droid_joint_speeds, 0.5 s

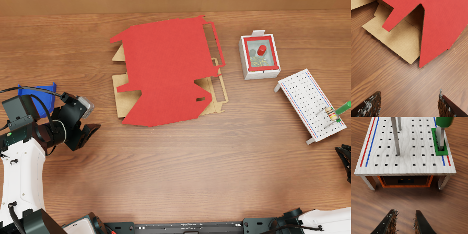R joints -71 107 51 -40 -55 -97, 216 -456 58, 76 32 -56, 38 -92 -1, 13. L joints 24 78 48 -40 41 61, 297 262 143, 50 -50 -71, -70 -72 1, 53. Camera 29 36 910, 33 -1 -94, -3 -100 0

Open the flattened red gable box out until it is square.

[0.06, -0.53, -0.08, -0.53, -0.01, 0.23, 0.79, -1.27, -0.92, -1.09, 1.30, -1.29, -1.82, 0.44]
